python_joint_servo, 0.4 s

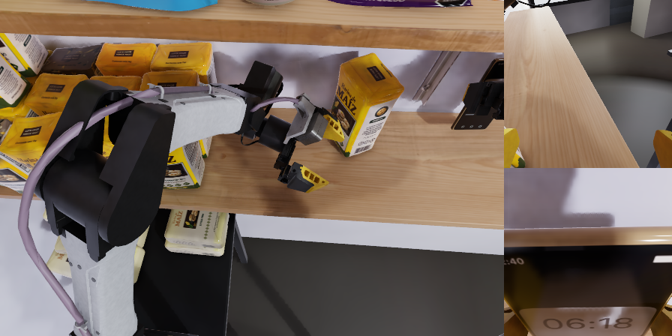R joints -28 116 76 7 -29 -16, 524 -412 130, 89 9 -46, 9 -100 -1, 78. L joints -23 123 84 -26 75 69, 346 -87 117, -27 -93 -24, -95 30 -8, 93. Camera 59 0 569, 49 10 -87, 11 -99 -6
right.servo_j([-0.487, 2.022, 1.334, 0.130, -0.509, -0.282])
right.gripper.move(0.078)
left.servo_j([-0.398, 2.155, 1.460, -0.450, 1.315, 1.211])
left.gripper.move(0.093)

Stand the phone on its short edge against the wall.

right.servo_j([-0.487, 2.047, 1.362, 0.146, -0.449, -0.250])
right.gripper.move(0.037)
left.gripper.move(0.094)
